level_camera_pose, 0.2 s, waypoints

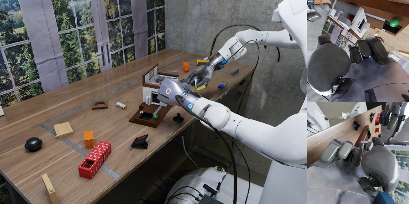R 147 439 961, -48 23 -85, 23 -90 -38, 33, tips -70 -138 230, -68 -181 229, -38 -144 129, -10 -143 128, 2 -156 117. L 77 395 896, 11 37 92, -99 0 12, 67, tips -74 125 224, -73 206 224, -30 148 125, -9 148 127, 6 160 114. Camera 550, 0 48 88, 100 0 0
R537610490452523415523410462033t500500500i500500500m500500500r500500500l500500500 L519599474511537592401500512067t500500500i500500500m500500500r500500500l500500500

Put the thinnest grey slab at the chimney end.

R538609491460532414531417454035t500499500i500501500 L519599474511537592401500512070t500501500i500499500
